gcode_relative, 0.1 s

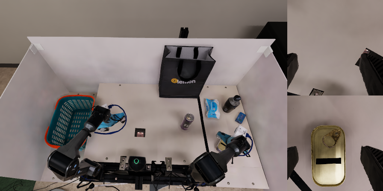R 168 -495 233, 29 -23 -93, -61 -79 0, 83. L 241 184 272, 15 -9 -99, 45 -88 15, 83. Camera -114 -15 1198, 52 3 -85, 3 -100 -1

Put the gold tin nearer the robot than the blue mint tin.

T1 G91 G1 X-0.1 Y-0.1 Z2.6 A0.0 B0.0 C0.0 S83.0
T2 G91 G1 X0.0 Y0.0 Z0.0 A0.0 B0.0 C0.0 S83.3
